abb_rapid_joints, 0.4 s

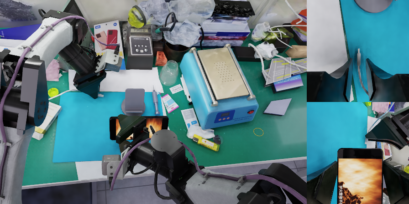R joints 37 78 8 48 -16 -72, 257 -18 73, 55 76 -35, 52 2 85, 78. L joints -13 144 123 -79 39 84, 411 56 23, -27 -58 -76, -96 13 25, 23. Camera -5 3 725, 47 -16 -87, -7 -99 14
T_ROB_R: MoveAbsJ [37.2,78.3,8.4,48.4,-15.5,-72.0], vmax, fine, tool0;
T_ROB_R: g_MoveTo 78.1;
T_ROB_L: MoveAbsJ [-12.7,143.7,122.6,-78.9,39.0,83.5], vmax, fine, tool0;
T_ROB_L: g_MoveTo 23.3;

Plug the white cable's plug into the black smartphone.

T_ROB_R: MoveAbsJ [37.2,78.3,8.4,48.3,-15.5,-72.0], vmax, fine, tool0;
T_ROB_R: g_MoveTo 36.8;
T_ROB_L: MoveAbsJ [-12.8,144.6,123.2,-79.2,38.7,83.8], vmax, fine, tool0;
T_ROB_L: g_MoveTo 0.0;
